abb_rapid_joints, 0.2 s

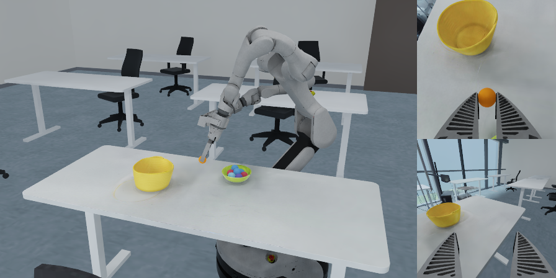R joints -128 4 7 -163 4 -17 6, 339 -261 217, 93 -1 -37, -2 -100 -1, 119. L joints -79 15 150 -128 -151 0 34, 458 64 130, 38 -7 -92, -48 -87 -13, 37. Camera 1019 1689 859, -32 -88 -34, -94 34 0
T_ROB_R: MoveAbsJ [-127.6,4.5,7.2,-162.7,4.5,-16.6,5.6], vmax, fine, tool0;
T_ROB_R: g_MoveTo 119.1;
T_ROB_L: MoveAbsJ [-79.5,15.1,149.8,-128.3,-150.6,-0.1,33.8], vmax, fine, tool0;
T_ROB_L: g_MoveTo 36.5;

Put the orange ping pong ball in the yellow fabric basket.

T_ROB_L: MoveAbsJ [-79.8,13.9,149.6,-123.0,-148.5,3.5,30.9], vmax, fine, tool0;
T_ROB_L: g_MoveTo 33.9;
